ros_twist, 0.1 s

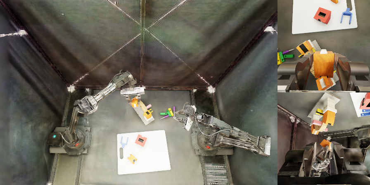R 116 -217 255, 35 74 -57, -91 42 0, 29. L 208 46 220, -45 -16 -88, -5 99 -15, 40. Camera -210 14 1247, 44 1 -90, 1 -100 0

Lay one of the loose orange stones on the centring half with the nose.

right_twist: {linear: {x: 0.000, y: 0.000, z: 0.000}, angular: {x: 0.00, y: 0.00, z: 0.00}}
right_gripper: {position: 0.030}
left_twist: {linear: {x: 0.079, y: -0.059, z: -0.022}, angular: {x: 0.16, y: 0.15, z: 0.71}}
left_gripper: {position: 0.000}
